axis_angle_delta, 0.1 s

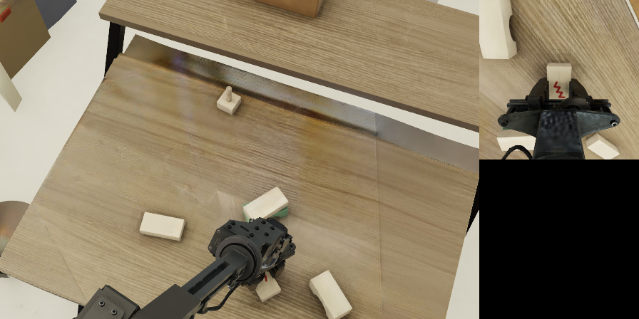R 233 -47 33, 0 -1 -100, -77 63 -1, 29. Camera 4 -102 847, 42 16 -89, 36 -93 0

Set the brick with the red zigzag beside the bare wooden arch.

position: -0.1 -0.4 -0.7; rotation: 0.07 0.00 -1.00 1.1; gripper: 1.6
